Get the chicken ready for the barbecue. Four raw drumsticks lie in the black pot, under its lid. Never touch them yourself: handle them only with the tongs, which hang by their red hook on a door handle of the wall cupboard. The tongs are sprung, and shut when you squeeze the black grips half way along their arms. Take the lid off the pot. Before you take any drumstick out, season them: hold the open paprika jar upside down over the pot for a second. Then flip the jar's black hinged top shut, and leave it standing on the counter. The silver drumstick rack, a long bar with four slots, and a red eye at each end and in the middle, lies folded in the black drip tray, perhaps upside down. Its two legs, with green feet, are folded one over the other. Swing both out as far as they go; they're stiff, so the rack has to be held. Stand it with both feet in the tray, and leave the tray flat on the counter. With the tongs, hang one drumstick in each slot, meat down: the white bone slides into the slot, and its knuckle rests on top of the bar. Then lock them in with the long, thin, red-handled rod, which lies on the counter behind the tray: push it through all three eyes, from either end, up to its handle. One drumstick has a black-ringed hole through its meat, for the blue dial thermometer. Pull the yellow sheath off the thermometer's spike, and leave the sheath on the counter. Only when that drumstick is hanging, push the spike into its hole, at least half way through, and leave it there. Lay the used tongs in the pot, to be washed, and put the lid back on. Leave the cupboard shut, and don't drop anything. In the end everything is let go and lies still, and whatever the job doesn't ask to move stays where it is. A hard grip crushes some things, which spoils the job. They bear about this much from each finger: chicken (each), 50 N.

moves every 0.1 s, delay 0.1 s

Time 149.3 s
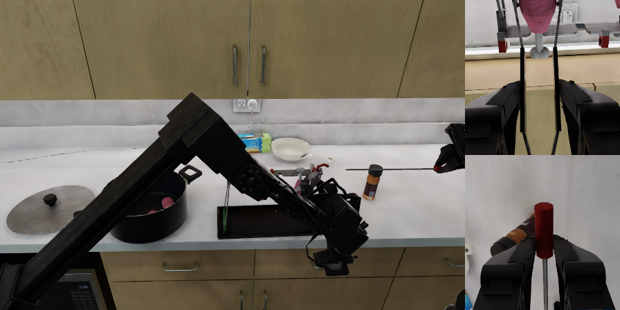C528 R643603422493588548505548413014 L548597399494516599400499495030

L501501496
L500502496
L500502497
hold
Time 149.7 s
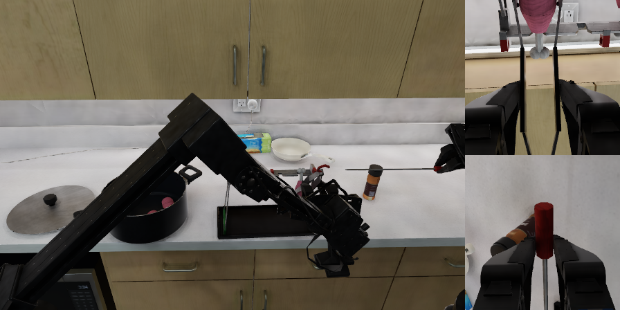C528 R643603422493588548505548413014 L548597398495516599400499495030

hold
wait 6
L500502504
L501503507
L501502509
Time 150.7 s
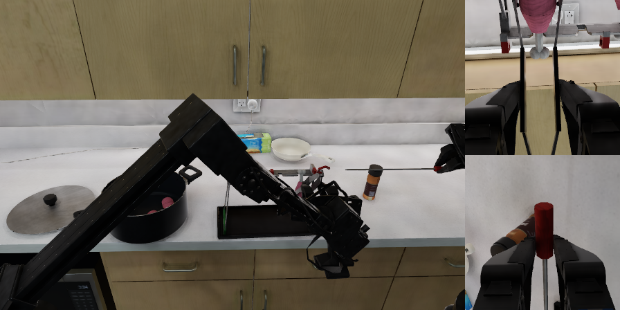C528 R643603422493588548505548413014 L548598398495516599400499495030

L501499512
L500499512
L500499511
L500498511
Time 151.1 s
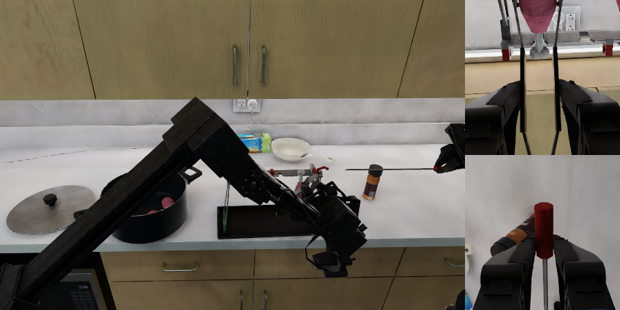C528 R643603422493588548505548413014 L548599400495516599400499496030

L501497510
L501497508
L501497505
L501496504
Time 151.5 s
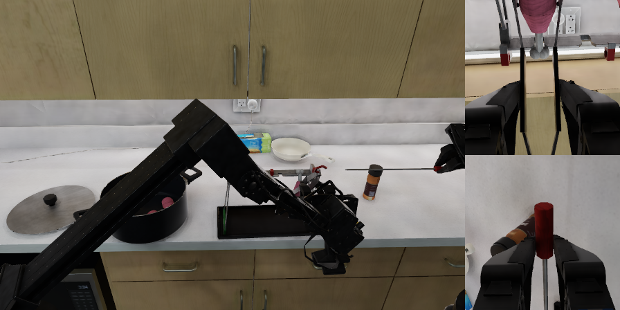C528 R643603422493588548505548413014 L548600402495516599400499495030

L501497504
L501497504
L501496504
L499497503
L500498502
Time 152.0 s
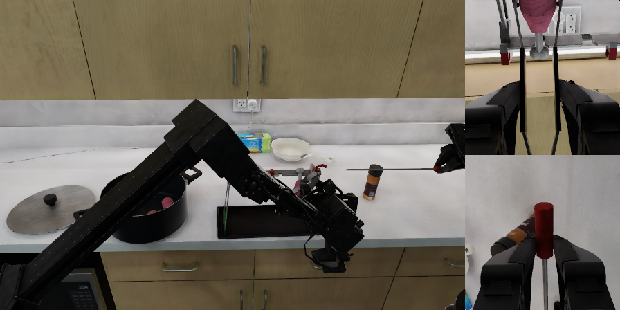C528 R643603422493588548505548413014 L548599403495516599400499495030

L500498501
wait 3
L499498502
L499496503
L499497506
L499498508
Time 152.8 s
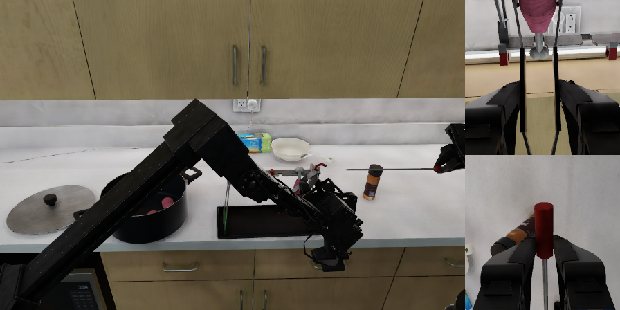C528 R643603422493588548505548413014 L548599404495516599400499495030

L500498506
L500499503
hold
hold
